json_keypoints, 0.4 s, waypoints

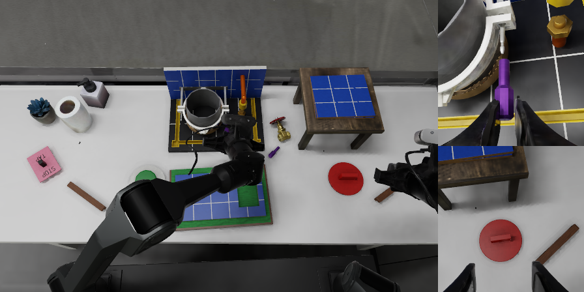R 203 -358 282, 59 -10 -80, -16 -99 0, 37. L 390 -27 76, 70 18 -69, -1 -97 -26, 12. Camera 3 5 849, 42 -1 -91, -2 -100 0
{"right": {"points": [132.9, -346.5, 378.8, 208.1, -330.5, 282.4, 198.9, -386.2, 282.5]}, "left": {"points": [306.4, -48.5, 158.7, 390.4, -42.2, 71.8, 390.6, -10.9, 80.3]}}

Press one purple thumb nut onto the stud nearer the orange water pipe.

{"right": {"points": [133.1, -346.6, 378.9, 208.4, -330.5, 282.6, 199.1, -386.7, 282.7]}, "left": {"points": [311.6, -48.3, 158.5, 395.3, -35.5, 72.9, 395.3, -16.2, 78.1]}}
